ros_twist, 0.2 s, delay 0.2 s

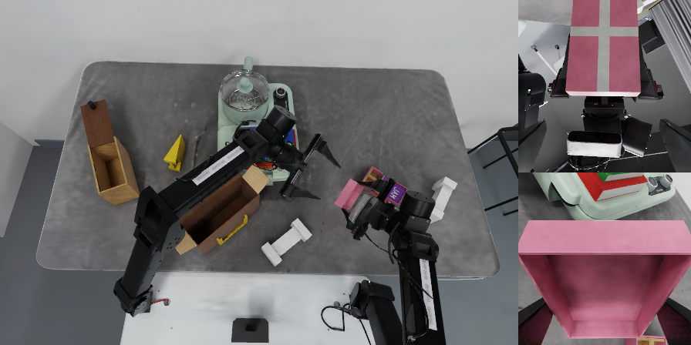R 268 -264 166, 65 43 -63, 75 -48 45, 75. L 279 -176 244, -38 -86 -33, 75 -49 44, 86. Camera 4 11 941, 39 -3 -92, 2 -100 4

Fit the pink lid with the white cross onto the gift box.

right_twist: {linear: {x: 0.004, y: -0.003, z: -0.004}, angular: {x: -0.01, y: 0.02, z: -0.01}}
right_gripper: {position: 0.034}
left_twist: {linear: {x: 0.000, y: 0.000, z: 0.000}, angular: {x: 0.00, y: 0.00, z: 0.00}}
left_gripper: {position: 0.086}
